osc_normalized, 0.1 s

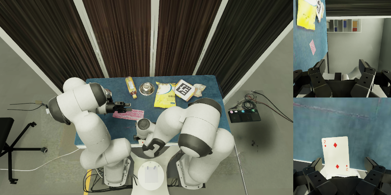R 162 71 27, 2 2 -100, 24 -97 -1, 85. L 332 173 188, 5 -100 0, 0 0 100, 68. Camera -133 39 1189, 48 2 -88, 3 -100 0

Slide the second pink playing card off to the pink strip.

[0.031, -0.017, -0.021, -0.007, 0.003, 0.034, -0.99, 0.000, 0.000, 0.000, 0.000, 0.000, 0.000, -0.60]
